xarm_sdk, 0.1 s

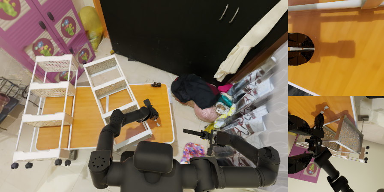R 270 -255 291, 24 94 -26, -16 30 94, 46. L 425 -56 39, 5 -17 -98, 45 -88 17, 3. Camera 46 45 1427, 39 0 -92, 3 -100 1
right.set_servo_cartesian([270.2, -254.9, 291.0, 105.7, 12.5, 169.4])
right.set_gripper_position(373)
left.set_servo_cartesian([425.2, -56.1, 38.6, 170.2, 2.0, 26.9])
left.set_gripper_position(28)

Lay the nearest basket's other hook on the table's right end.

right.set_servo_cartesian([270.2, -254.8, 291.0, 105.7, 12.5, 169.3])
right.set_gripper_position(375)
left.set_servo_cartesian([423.4, -56.8, 31.0, 170.4, 2.0, 26.8])
left.set_gripper_position(4)
